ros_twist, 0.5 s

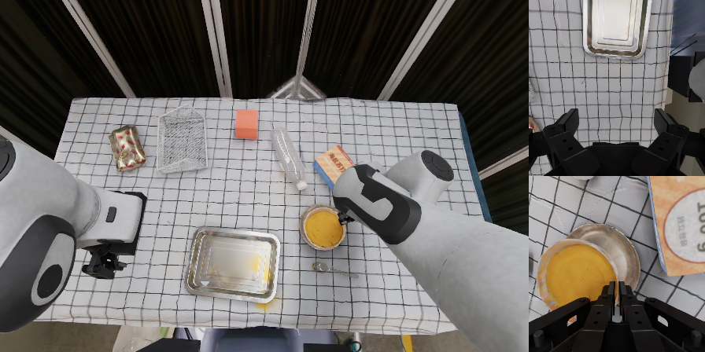R 430 -253 77, -9 24 -97, 36 -90 -26, 5. L 324 240 291, -4 1 -100, -100 1 4, 85. Camera 246 -22 855, 37 0 -93, 3 -100 1

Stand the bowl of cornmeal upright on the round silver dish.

right_twist: {linear: {x: 0.001, y: 0.000, z: 0.000}, angular: {x: 0.00, y: 0.00, z: 0.00}}
right_gripper: {position: 0.000}
left_twist: {linear: {x: 0.000, y: 0.000, z: 0.000}, angular: {x: 0.00, y: 0.00, z: 0.00}}
left_gripper: {position: 0.085}
